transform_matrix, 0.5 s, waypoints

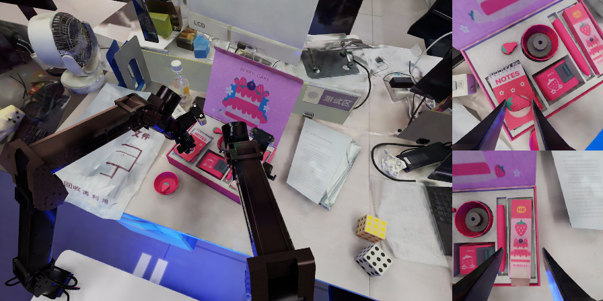R 463 -130 117, 45 -13 -88, -27 -96 0, 59. L 497 88 110, 32 -34 -88, -71 -70 1, 37. Camera 119 -162 756, 50 16 -85, 31 -95 0
right matrix: 0.847 -0.274 0.455 0.463 -0.242 -0.962 -0.128 -0.130 0.472 -0.001 -0.881 0.117; gripper: 0.059
left matrix: 0.623 -0.712 0.324 0.497 -0.626 -0.702 -0.339 0.088 0.469 0.009 -0.883 0.110; gripper: 0.037

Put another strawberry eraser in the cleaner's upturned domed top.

right matrix: 0.847 -0.274 0.455 0.463 -0.243 -0.962 -0.128 -0.130 0.472 -0.002 -0.881 0.117; gripper: 0.058
left matrix: 0.622 -0.711 0.329 0.432 -0.625 -0.703 -0.339 0.107 0.472 0.005 -0.882 0.108; gripper: 0.029
